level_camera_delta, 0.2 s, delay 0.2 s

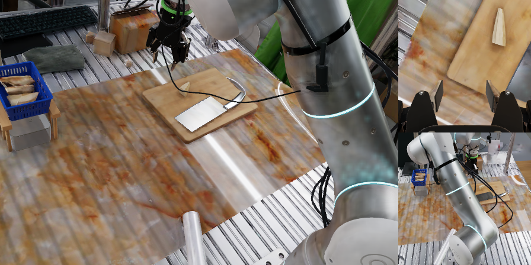R 56 668 932, 0 100 1, 93 1 -37, 57. Camera 804, 17 70 69, 97 -24 0

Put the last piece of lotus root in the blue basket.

R586539543500491499499
